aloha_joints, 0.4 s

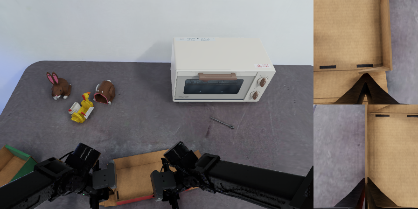R joints 43 96 50 -21 -27 -53, 201 -9 30, -8 58 -81, 98 18 3, 2. L joints -28 78 39 -34 20 51, 205 131 37, 6 -42 -91, -99 -15 1, 0. Camera 3 -5 739, 62 -1 -79, -1 -100 1
[-0.485, 1.367, 0.688, -0.598, 0.356, 0.898, 0.00, 0.751, 1.675, 0.872, -0.364, -0.468, -0.929, 0.03]

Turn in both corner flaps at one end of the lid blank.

[-0.488, 1.365, 0.686, -0.588, 0.346, 0.886, 0.00, 0.755, 1.682, 0.885, -0.370, -0.438, -0.910, 0.00]
